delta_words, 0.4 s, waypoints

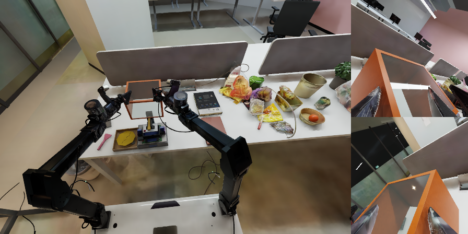R -104 476 580, -63 -3 78, 62 59 52, 64. L -268 472 560, 45 -4 89, 71 -58 -39, 64. Camera 831, -3 77 64, 100 3 0

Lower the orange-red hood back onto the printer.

R left 16 up 16 near 71 tipaway 3 ccw 7 tipleft 1 close 1 L right 30 up 11 near 61 tipaway 2 cw 6 tipright 1 close 1
